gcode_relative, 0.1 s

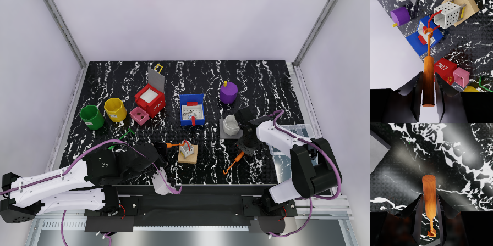R 217 -225 26, 15 -15 -98, -70 -71 0, 16. L 152 95 220, 46 -57 -68, -34 59 -73, 16. Camera -176 11 952, 51 1 -86, 0 -100 -1

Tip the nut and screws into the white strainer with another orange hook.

T1 G91 G1 X0.0 Y0.0 Z0.0 A0.0 B-0.2 C-0.2 S38.3
T2 G91 G1 X8.1 Y2.7 Z7.9 A0.1 B-0.2 C0.2 S0.0
